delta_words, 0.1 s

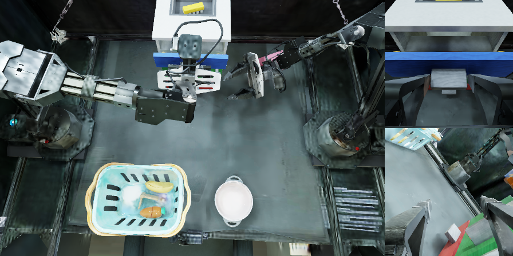R 108 648 368, -87 -3 -49, -30 -77 56, 60. L -11 538 370, 4 54 84, 100 0 -4, 50. Camera 777, -1 94 34, 100 1 0

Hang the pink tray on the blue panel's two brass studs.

R right 3 up 2 near 3 tipnear 2 open 1 L right 1 up 1 away 5 tipaway 0 close 42
